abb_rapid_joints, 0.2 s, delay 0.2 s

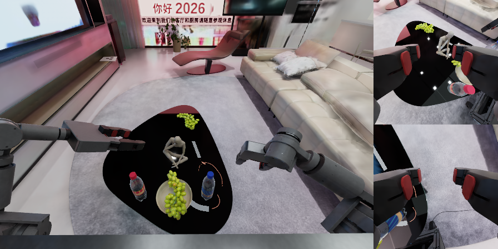R joints 141 -76 33 92 26 -101 -109, 634 -362 147, 41 -13 -91, -31 -95 -1, 106. L joints -113 -79 95 -119 -41 94 16, 678 268 305, 54 -54 -65, -71 -71 0, 106. Torso joints 301. Base. Camera 132 -1 871, 76 -1 -65, -1 -100 0
T_ROB_R: MoveAbsJ [141.1,-76.0,33.2,91.7,25.8,-101.0,-108.8], vmax, fine, tool0;
T_ROB_R: g_MoveTo 106.0;
T_ROB_L: MoveAbsJ [-112.9,-78.6,94.6,-118.8,-41.5,93.8,16.3], vmax, fine, tool0;
T_ROB_L: g_MoveTo 106.0;
Set_torso [301.1];
Set_base [0.0,0.0,0.0];

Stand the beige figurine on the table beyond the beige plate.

Stop;
